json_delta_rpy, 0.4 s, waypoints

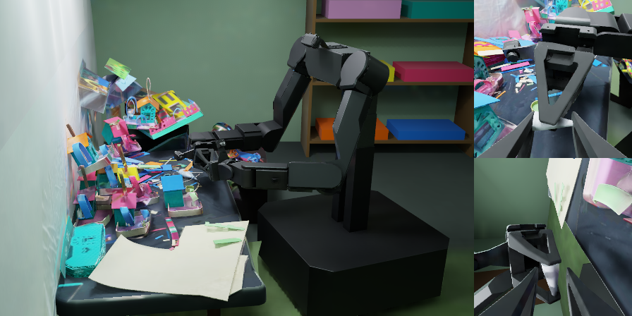R 467 -44 115, -2 97 -25, 6 -25 -97, 31. L 462 -34 115, 26 -93 -25, -96 -26 0, 39. Camera 990 1686 810, -32 -88 -34, -94 34 0

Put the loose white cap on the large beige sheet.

{"right": {"position": {"x": 2.3, "y": -19.0, "z": 2.3}, "rotation": {"roll": -1.1, "pitch": -0.4, "yaw": 0.2}, "grip": 0.32}, "left": {"position": {"x": -0.4, "y": 2.0, "z": 2.2}, "rotation": {"roll": -0.3, "pitch": -0.1, "yaw": 0.1}, "grip": 0.19}}
